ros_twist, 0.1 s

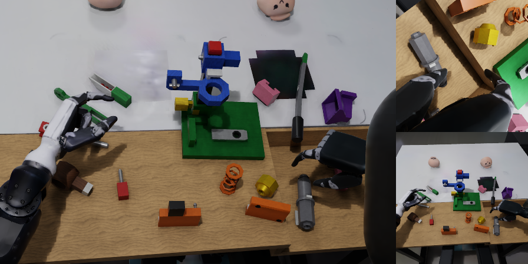R 399 -167 60, 9 37 -92, 53 77 36, 51, tips -3 89 170, -5 157 186, -16 93 120, -33 96 122, -55 97 120. L 489 220 158, 19 -98 -2, 97 18 15, 31, tips 0 110 158, 0 164 168, 8 104 106, 27 105 107, 46 109 110. Camera 3 195 849, 53 -16 -83, -9 -99 13

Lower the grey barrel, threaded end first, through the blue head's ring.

right_twist: {linear: {x: -0.076, y: -0.026, z: -0.060}, angular: {x: -0.46, y: -0.44, z: 0.25}}
right_gripper: {position: 0.058}
right_thumb: {thumb_x: 0.000, thumb_y: 0.000, thumb_z: 0.000}
right_index: {index_x: 0.000, index_y: 0.000, index_z: 0.000}
right_middle: {middle_x: 0.000, middle_y: 0.000, middle_z: 0.000}
right_ring: {ring_x: 0.000, ring_y: 0.000, ring_z: 0.000}
right_little: {little_x: 0.000, little_y: 0.000, little_z: 0.000}
left_twist: {linear: {x: -0.002, y: -0.002, z: -0.004}, angular: {x: 0.03, y: 0.00, z: -0.01}}
left_gripper: {position: 0.037}
left_thumb: {thumb_x: 0.000, thumb_y: 0.000, thumb_z: 0.000}
left_index: {index_x: 0.000, index_y: 0.000, index_z: 0.000}
left_middle: {middle_x: 0.000, middle_y: 0.000, middle_z: 0.000}
left_ring: {ring_x: 0.000, ring_y: 0.000, ring_z: 0.000}
left_little: {little_x: 0.000, little_y: 0.000, little_z: 0.000}
